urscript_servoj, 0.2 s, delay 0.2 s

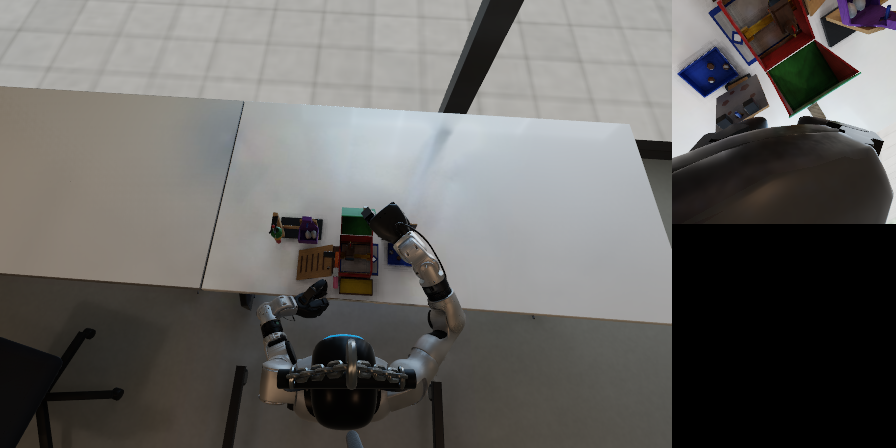R joints -65 -53 28 6 -37 -15 29, 400 -97 298, 37 11 -92, 48 83 29, 26, tips -30 65 134, -28 94 126, -56 38 53. L joints -19 5 28 31 -93 84 44, 284 53 72, 74 -58 33, 13 -36 -92, 12, tips 28 73 126, 28 92 122, 58 42 50. Camera 26 15 1137, 40 1 -92, 3 -100 0
servoj([-1.1298, -0.9207, 0.4959, 0.1111, -0.6503, -0.2642, 0.4977]) # right
rq_move(185) # right
set_thumb([-0.030, 0.065, 0.134]) # right
set_index([-0.028, 0.094, 0.126]) # right
set_middle([-0.056, 0.038, 0.053]) # right
servoj([-0.3296, 0.0824, 0.4826, 0.5397, -1.6171, 1.4652, 0.7611]) # left
rq_move(224) # left
set_thumb([0.028, 0.073, 0.126]) # left
set_index([0.028, 0.092, 0.122]) # left
set_middle([0.058, 0.042, 0.050]) # left

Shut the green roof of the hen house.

servoj([-1.4070, -0.7354, 0.7728, 0.5306, -1.0403, -0.5990, 0.1483]) # right
rq_move(167) # right
set_thumb([-0.029, 0.065, 0.134]) # right
set_index([-0.028, 0.093, 0.125]) # right
set_middle([-0.056, 0.039, 0.053]) # right
servoj([-0.1195, 0.4821, 0.1050, -0.0585, -1.2016, 1.2582, 0.1091]) # left
rq_move(208) # left
set_thumb([0.028, 0.074, 0.126]) # left
